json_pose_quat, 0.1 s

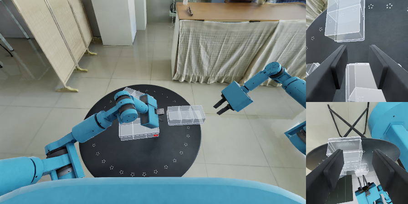R 554 -357 105, -13 58 -81, -99 -7 11, 41. L 507 -40 100, 29 -50 -82, -96 -8 -29, 29. Base. Head 0 50. Camera 64 -3 730, 66 0 -75, 0 -100 0
{"right": {"position": [0.554, -0.357, 0.105], "rotation": [0.169, -0.682, 0.662, 0.261], "gripper": 0.041}, "left": {"position": [0.507, -0.040, 0.100], "rotation": [0.079, 0.674, -0.675, 0.291], "gripper": 0.029}, "base": [0.000, 0.000, 0.000], "head": [0.000, 0.871]}

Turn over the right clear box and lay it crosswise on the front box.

{"right": {"rotation": [0.170, -0.682, 0.662, 0.261], "gripper": 0.042}, "left": {"gripper": 0.028}, "base": [0.000, -0.005, -0.017]}
